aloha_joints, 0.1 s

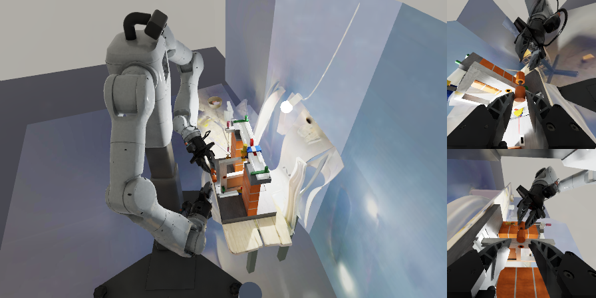R joints -91 -39 33 -63 -90 -23 -78, 215 -159 146, 25 97 1, -1 -1 100, 38. L joints 59 -45 20 -108 11 18 30, 218 -67 150, 52 -75 -40, -69 -9 -72, 19. Camera 272 -894 1058, -1 73 -69, 100 1 0
[1.035, -0.793, 0.344, -1.891, 0.186, 0.315, 0.532, 0.25, -1.591, -0.685, 0.582, -1.097, -1.574, -0.408, -1.363, 0.48]

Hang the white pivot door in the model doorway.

[1.035, -0.789, 0.343, -1.893, 0.186, 0.317, 0.530, 0.00, -1.590, -0.691, 0.585, -1.110, -1.569, -0.410, -1.339, 0.49]
